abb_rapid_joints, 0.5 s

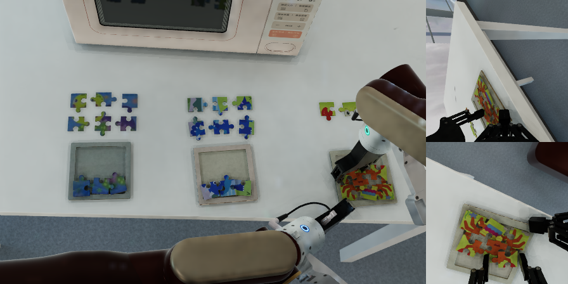R joints 99 39 -132 -74 -69 -60 2, 452 -314 18, -7 -4 -100, -44 90 0, 46. L joints -48 -5 93 -72 34 26 -22, 382 -302 13, 43 -69 -58, -37 45 -81, 0. Camera 168 12 892, 36 -8 -93, -1 -100 8
T_ROB_R: MoveAbsJ [99.0,38.8,-131.8,-73.9,-69.0,-59.8,2.1], vmax, fine, tool0;
T_ROB_R: g_MoveTo 45.9;
T_ROB_L: MoveAbsJ [-48.1,-4.7,93.4,-71.5,33.7,25.5,-21.6], vmax, fine, tool0;
T_ROB_L: g_MoveTo 0.0;

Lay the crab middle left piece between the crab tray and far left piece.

T_ROB_R: MoveAbsJ [98.9,38.6,-131.8,-73.6,-69.1,-59.9,1.9], vmax, fine, tool0;
T_ROB_R: g_MoveTo 32.7;
